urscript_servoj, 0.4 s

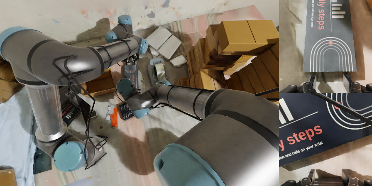R joints 127 -67 122 -159 -99 30, 384 103 -1, 29 3 -96, -11 99 0, 56. L joints 65 -52 85 -111 -97 -30, 622 128 11, -22 -3 -98, -11 99 0, 56. Camera 81 2 761, 37 5 -93, 7 -100 -3
servoj([2.2197, -1.1771, 2.1319, -2.7798, -1.7276, 0.5264]) # right
rq_move(92) # right
servoj([1.1346, -0.9127, 1.4780, -1.9445, -1.6893, -0.5272]) # left
rq_move(91) # left

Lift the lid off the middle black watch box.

servoj([2.2122, -1.1666, 2.1243, -2.7845, -1.7251, 0.5202]) # right
rq_move(91) # right
servoj([1.1289, -0.9184, 1.4978, -1.9579, -1.6897, -0.5322]) # left
rq_move(90) # left
